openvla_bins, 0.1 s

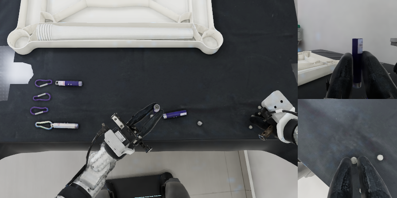R 277 48 706, -40 -20 89, 75 -63 19, 8. L 12 28 601, 71 -69 -16, 66 72 -19, 12. Camera 719, 3 -26 -96

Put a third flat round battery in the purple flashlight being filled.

124 128 125 128 127 125 11 128 128 128 128 128 128 0
